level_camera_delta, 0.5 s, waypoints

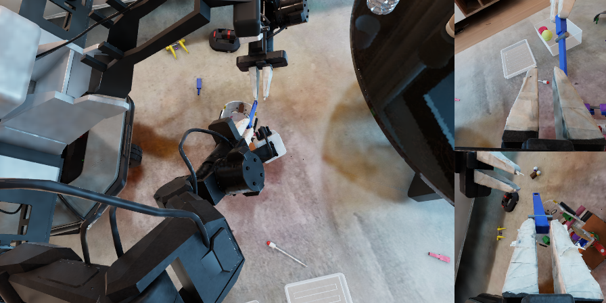R 40 586 259, 43 49 76, 43 63 -65, 11. L 74 597 349, -2 19 -98, -94 33 8, 16. Camera 987, 0 94 33, 100 0 0

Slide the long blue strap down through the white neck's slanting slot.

R459517463455445463489 L499500500500500500501
